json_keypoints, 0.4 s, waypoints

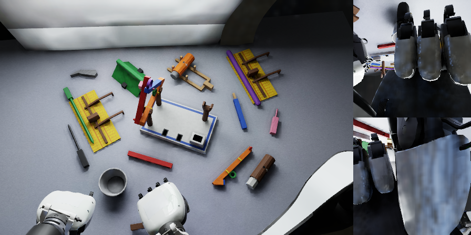R 217 69 20, -7 21 -98, -97 -26 2, 13, tips 24 92 78, 27 57 84, 23 74 8, 40 72 -2, 58 70 -13. L 174 236 87, -40 -37 -84, 89 7 -45, 98, tips 30 -136 69, 32 -13 82, 15 -76 6, 30 -74 -6, 46 -72 -18. Camera 166 40 744, 40 -2 -92, -6 -100 0
{"right": {"points": [225.5, 43.7, 136.9, 232.8, 73.1, 19.6, 200.9, 64.6, 20.2], "thumb": [23.7, 92.0, 78.2], "index": [27.2, 56.7, 83.6], "middle": [23.1, 74.4, 8.0], "ring": [40.5, 72.0, -2.4], "little": [57.7, 69.6, -13.0]}, "left": {"points": [221.8, 280.4, 188.1, 226.5, 240.7, 60.5, 121.6, 232.3, 113.9], "thumb": [30.0, -136.0, 69.2], "index": [32.4, -12.8, 81.6], "middle": [14.9, -75.9, 5.7], "ring": [30.1, -74.2, -5.6], "little": [45.5, -72.4, -17.9]}}

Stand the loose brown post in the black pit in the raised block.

{"right": {"points": [227.4, 45.7, 156.4, 230.7, 75.2, 39.8, 211.4, 70.0, 39.6], "index": [27.2, 56.1, 83.9]}}
